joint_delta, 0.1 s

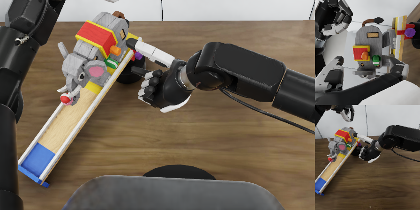R joints -69 -19 67 12 156 6 -56, 535 84 171, 54 84 11, 14 4 -99, 96, tips -5 78 186, -4 195 181, -14 122 115, -33 124 111, -52 127 109. L joints -66 25 -33 46 28 2 -45, 652 115 234, -6 -24 -97, 93 -38 4, 0, tips 8 139 169, 7 154 171, 17 123 114, 36 124 110, 55 127 108. Camera -5 -6 864, 52 5 -85, 0 -100 -6

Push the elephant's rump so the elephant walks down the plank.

R500500500500500500500507t500501500i500500500 L532502497474509509517500t500500500i500499500m500500500r500500500
